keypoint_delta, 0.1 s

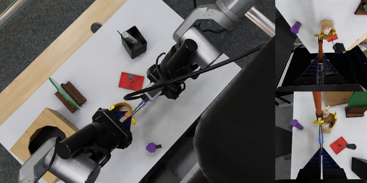R 47 907 139, -38 85 -37, -70 0 72, 7. L -30 810 61, 38 84 39, -72 0 70, 15. Camera 995, 0 99 16, 100 0 0

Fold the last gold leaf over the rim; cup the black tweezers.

R500500500495500505505500495 L500506500511500490490500511
